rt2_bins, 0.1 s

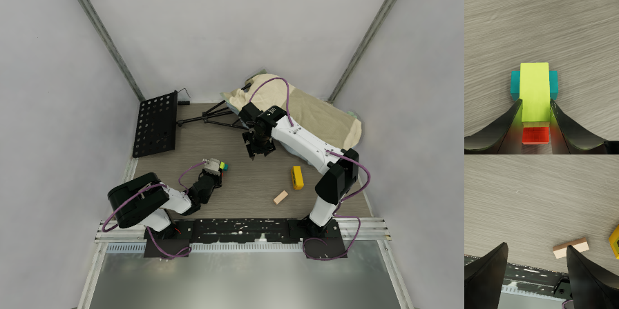R 267 -80 178, 22 6 -97, 27 -96 0, 55. L 260 94 61, 91 -32 -26, -33 -94 1, 24. Camera -110 12 854, 49 2 -87, -1 -100 -3

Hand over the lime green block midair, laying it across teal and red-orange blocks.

0 128 128 128 129 128 128 91 128 128 127 129 128 128 255
